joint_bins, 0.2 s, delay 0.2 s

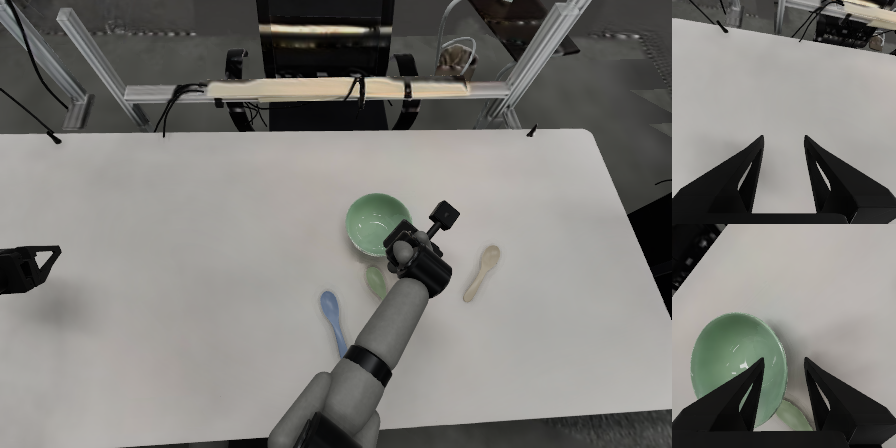R joints -11 -5 40 -76 6 53 0, 564 -396 74, 53 -14 -84, -60 -76 -25, 49. L joints 16 19 18 -125 21 66 -12, 517 299 165, 67 -12 -73, 1 -99 17, 49. Torso joints 720. Base. Camera 309 -204 772, 39 -5 -92, -3 -100 4

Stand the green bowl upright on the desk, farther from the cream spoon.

124 130 128 139 128 121 128 140 128 128 128 128 128 128 128 140 128 128 128 128
